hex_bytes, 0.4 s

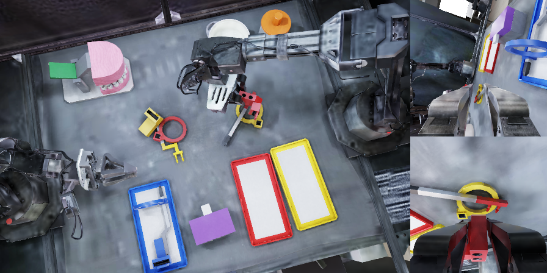R 91 812 307, 46 88 -12, 29 -3 96, 17. L -176 770 107, 98 15 -10, -17 95 -28, 13. Camera 887, 0 97 24, 100 1 0

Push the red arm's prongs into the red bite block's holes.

7F98027EB800800800FFF800800800800800800C6B
